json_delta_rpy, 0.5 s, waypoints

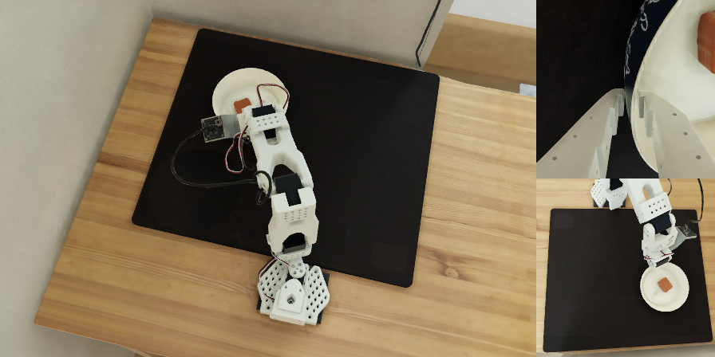R 231 114 43, 33 15 -93, 85 38 36, 5. Camera -197 1 853, 38 8 -92, 22 -98 0

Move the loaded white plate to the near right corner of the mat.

{"arm": {"position": {"x": -0.7, "y": -1.4, "z": 19.9}, "rotation": {"roll": -0.9, "pitch": 1.7, "yaw": 0.0}, "grip": 0.00}}
